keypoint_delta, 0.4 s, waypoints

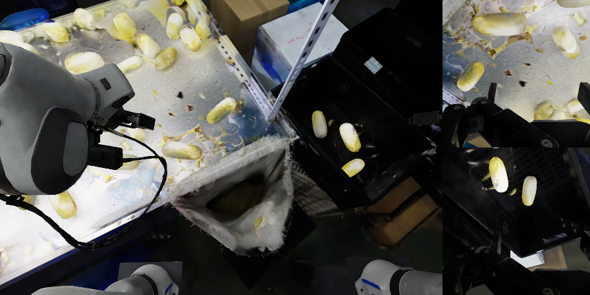R 540 525 295, -1 92 40, -100 1 -3, 88. L -221 502 276, 7 94 34, -98 1 18, 88. Camera 830, 0 92 38, 100 0 0

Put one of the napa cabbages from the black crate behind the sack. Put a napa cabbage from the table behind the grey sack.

R483621599501511468501509472 L589574604514508491497509438
